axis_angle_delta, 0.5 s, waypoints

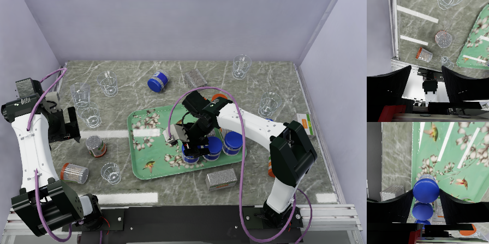R 231 -28 91, -16 47 -87, 94 33 0, 71. L 207 390 194, 29 9 -95, 29 -96 0, 86. Camera -180 23 962, 51 -2 -86, -2 -100 2

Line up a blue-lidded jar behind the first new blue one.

right rotation: -0.82 0.31 0.47 0.2; gripper: 8.6
left position: 1.1 -0.7 -0.3; rotation: -0.49 -0.61 -0.62 1.9; gripper: 8.6
